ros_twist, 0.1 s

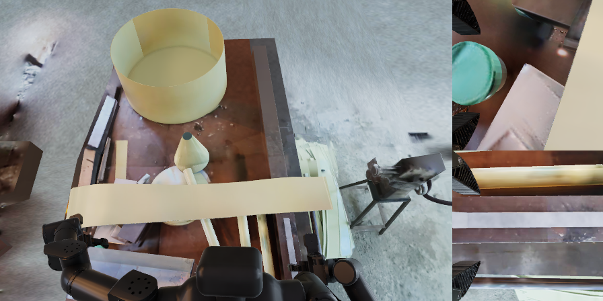R 110 -328 179, 12 0 -99, -1 -100 0, 85. L 236 637 50, -9 -4 -99, 34 -94 0, 97. Camera 32 14 1440, 47 -3 -88, -5 -100 1

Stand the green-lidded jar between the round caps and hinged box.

right_twist: {linear: {x: 0.000, y: 0.000, z: 0.000}, angular: {x: 0.00, y: 0.00, z: 0.00}}
right_gripper: {position: 0.085}
left_twist: {linear: {x: 0.002, y: -0.007, z: -0.021}, angular: {x: 0.00, y: 0.00, z: 0.00}}
left_gripper: {position: 0.093}
